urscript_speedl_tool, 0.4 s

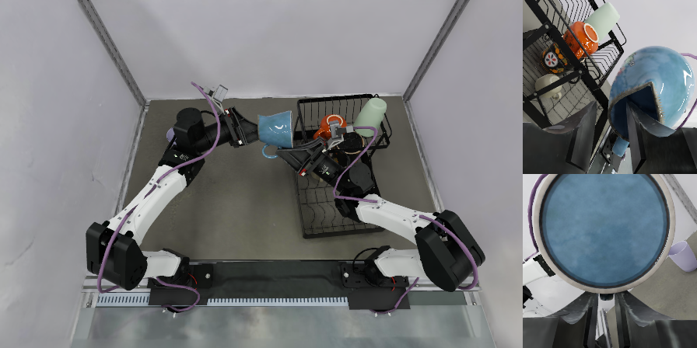R 34 636 417, -79 -38 49, 13 67 73, 14. L -17 618 470, 88 4 47, 31 -80 -52, 30. Camera 962, -3 88 48, 100 3 0

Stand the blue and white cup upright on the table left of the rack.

speedl(in_tool([0.001, 0.004, -0.001, -0.02, 0.01, 0.01]), a=5) # right
rq_move(254) # right
speedl(in_tool([-0.001, 0.001, 0.000, 0.00, 0.00, 0.00]), a=5) # left
rq_move(166) # left
